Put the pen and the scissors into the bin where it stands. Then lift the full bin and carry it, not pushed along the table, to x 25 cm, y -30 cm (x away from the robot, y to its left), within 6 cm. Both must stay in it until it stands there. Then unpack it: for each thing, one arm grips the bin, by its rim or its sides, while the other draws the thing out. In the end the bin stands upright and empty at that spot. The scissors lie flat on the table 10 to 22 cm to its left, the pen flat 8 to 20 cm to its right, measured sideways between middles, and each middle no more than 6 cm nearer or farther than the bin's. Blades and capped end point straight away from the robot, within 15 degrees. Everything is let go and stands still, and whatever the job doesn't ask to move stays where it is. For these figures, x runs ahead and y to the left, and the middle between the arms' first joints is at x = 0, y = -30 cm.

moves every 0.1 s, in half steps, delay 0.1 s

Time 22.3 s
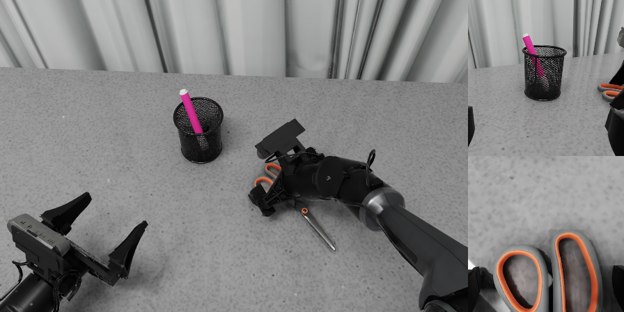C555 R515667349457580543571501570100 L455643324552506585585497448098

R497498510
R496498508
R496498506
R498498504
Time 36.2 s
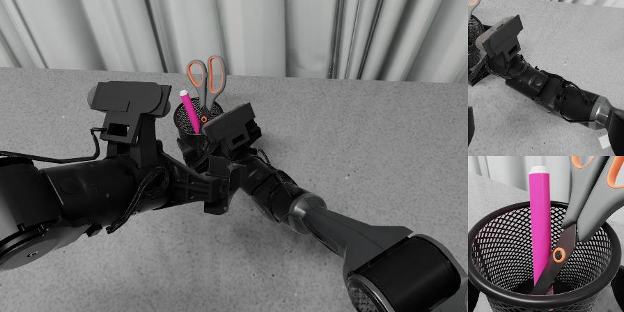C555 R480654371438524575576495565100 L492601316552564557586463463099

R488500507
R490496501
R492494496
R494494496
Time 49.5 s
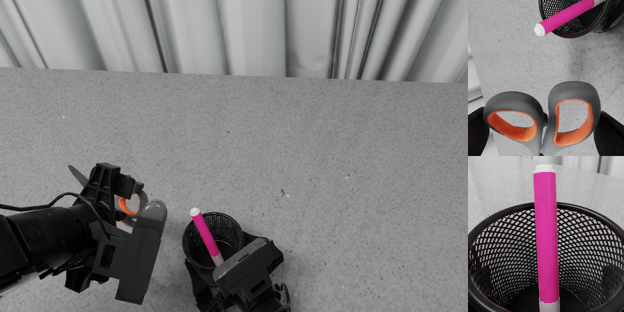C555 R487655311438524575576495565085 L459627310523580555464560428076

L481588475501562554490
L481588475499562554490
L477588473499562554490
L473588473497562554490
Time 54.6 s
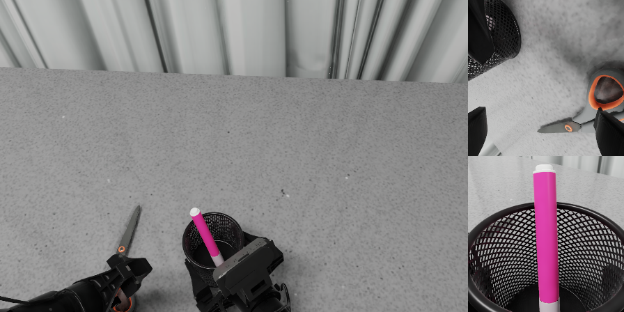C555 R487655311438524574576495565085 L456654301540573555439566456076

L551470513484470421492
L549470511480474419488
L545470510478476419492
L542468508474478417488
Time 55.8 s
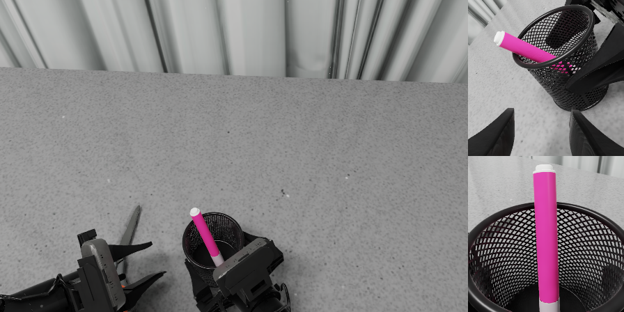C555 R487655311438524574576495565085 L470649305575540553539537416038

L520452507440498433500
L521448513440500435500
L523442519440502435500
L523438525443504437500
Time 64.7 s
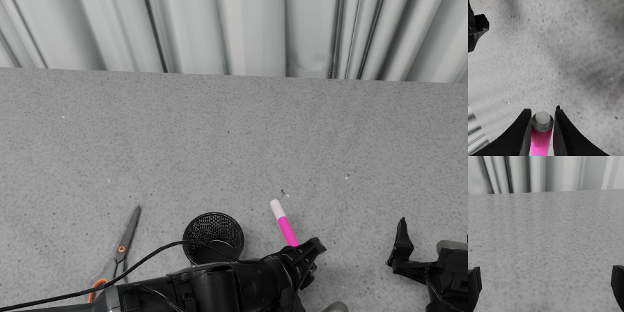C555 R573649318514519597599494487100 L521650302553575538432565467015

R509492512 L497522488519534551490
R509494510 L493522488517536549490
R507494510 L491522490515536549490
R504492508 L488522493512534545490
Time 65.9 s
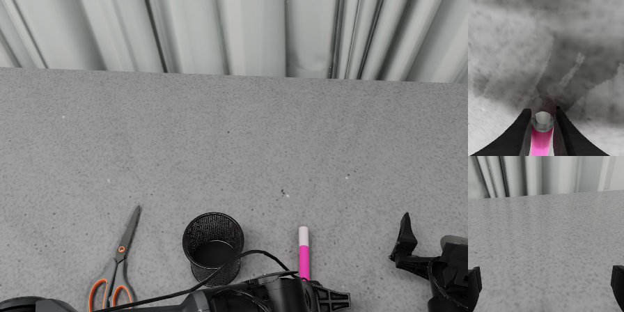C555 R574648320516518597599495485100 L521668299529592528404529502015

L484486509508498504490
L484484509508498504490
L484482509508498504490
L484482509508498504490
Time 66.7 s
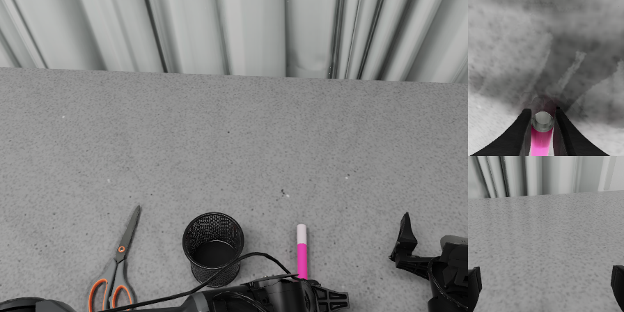C555 R574648320515518597599495485100 L520667300527591532404528502015

L494496500
hold
hold
hold
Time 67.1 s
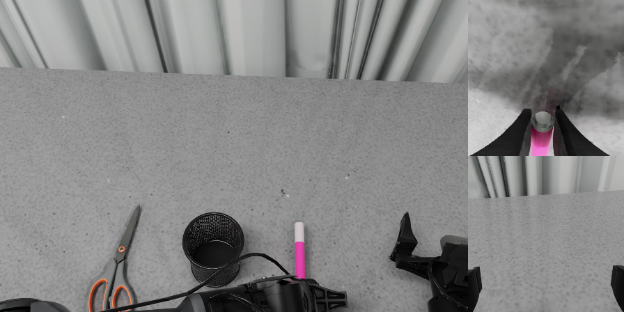C555 R574648320515518597599495485100 L519666300527591532404528502015

hold
L500500500500500500517
L500500500500500500517
L500500500500500500514
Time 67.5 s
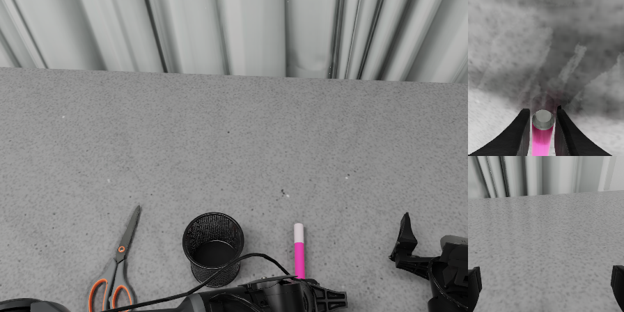C555 R574648320515518597599495485100 L519666300527591532404528502029

hold
hold
hold
hold
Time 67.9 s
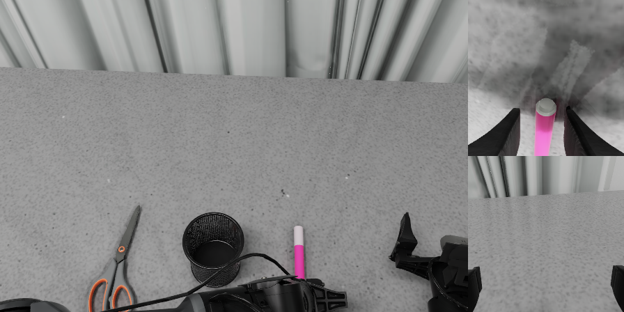C555 R574648320515518597599495485100 L519666300527591532404528502031

L500486498500500496500
L498472498502500494500
L496444494503500490500
L493424490505500486500
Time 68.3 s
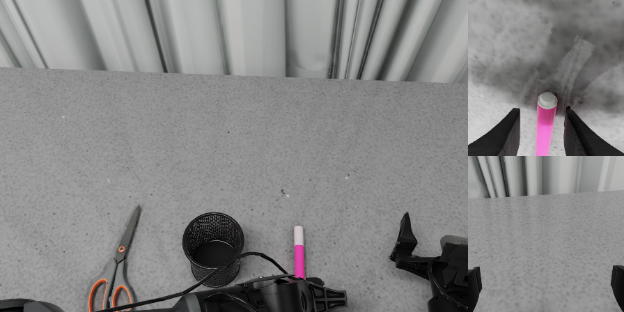C555 R574648320515518597599495485100 L519663300529590533405530502031

L493430490505500486500
L494444492503500488500
L496472498502500494500
L500492500
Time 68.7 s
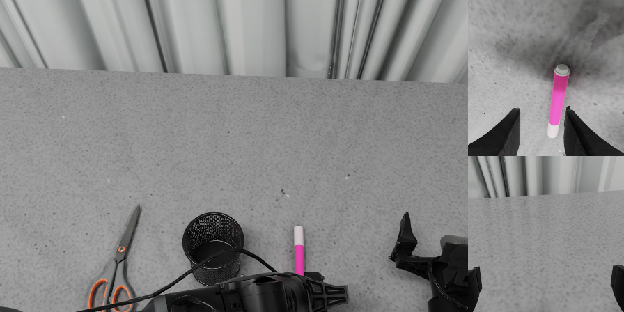C555 R574648320515518597599495485100 L518652298536587535407537503031

hold
L504504500
L504504500
L504504500
L504504502
L504504502
L504504502
L504502502
hold
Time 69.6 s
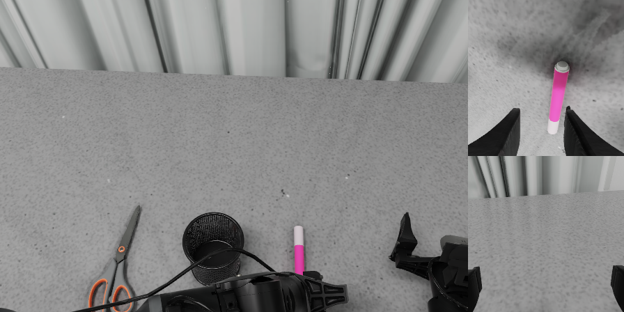C555 R574648320515518597599495485100 L518652298535587535407537503031

hold
hold
hold
hold
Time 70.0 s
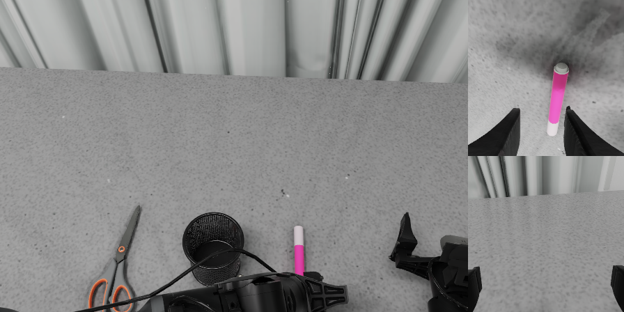C555 R574648320515518597599495485100 L518652298535587535407536503031

hold
hold
hold
hold
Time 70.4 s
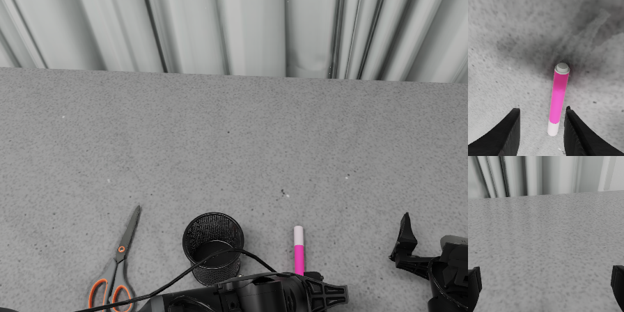C555 R574648320515518597599495485100 L518652298535587535407537503031

hold
hold
hold
hold
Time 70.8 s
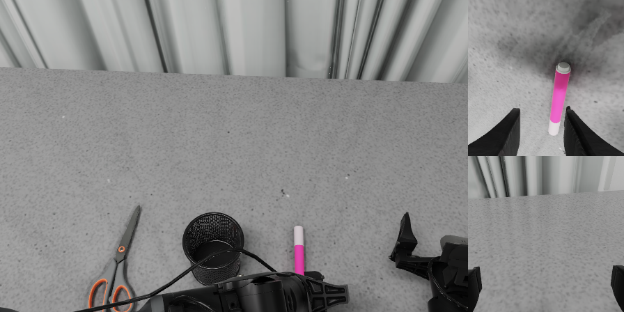C555 R574648320515518597599495485100 L518652298535587535407537503031

hold
hold
hold
hold
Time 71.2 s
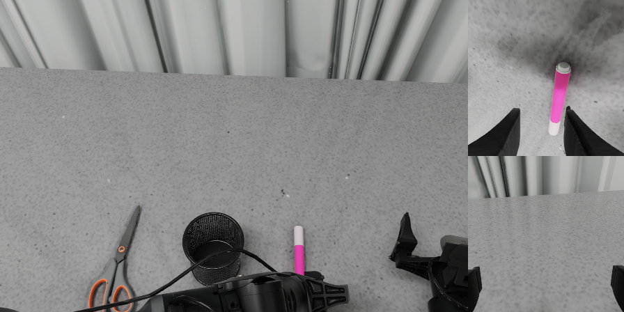C555 R574648320515518597599495485100 L518652298535587535407537503031

done
